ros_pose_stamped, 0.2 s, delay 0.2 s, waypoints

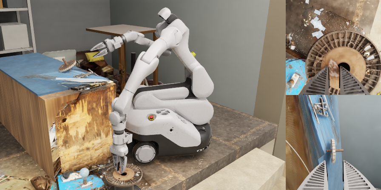R 497 -272 682, 91 25 -34, 33 8 94, 42. L 375 515 168, 0 0 -100, -71 70 0, 26. Base. Camera 465 1919 1133, -15 -93 -34, -99 16 0
right_pose: {position: {x: 0.4971, y: -0.2724, z: 0.6818}, orientation: {x: 0.499, y: 0.649, z: 0.457, w: 0.348}}
right_gripper: {position: 0.0419}
left_pose: {position: {x: 0.3755, y: 0.5150, z: 0.1680}, orientation: {x: -0.387, y: 0.922, z: -0.001, w: 0.002}}
left_gripper: {position: 0.0264}
base: {forward: 0.0000, left: 0.0000, turn_left: 0.000}

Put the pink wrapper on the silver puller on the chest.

right_pose: {position: {x: 0.4978, y: -0.2731, z: 0.6825}, orientation: {x: 0.499, y: 0.648, z: 0.457, w: 0.350}}
right_gripper: {position: 0.0428}
left_pose: {position: {x: 0.3683, y: 0.5117, z: 0.1917}, orientation: {x: -0.387, y: 0.922, z: -0.002, w: 0.005}}
left_gripper: {position: 0.0166}
base: {forward: 0.0000, left: 0.0000, turn_left: 0.001}
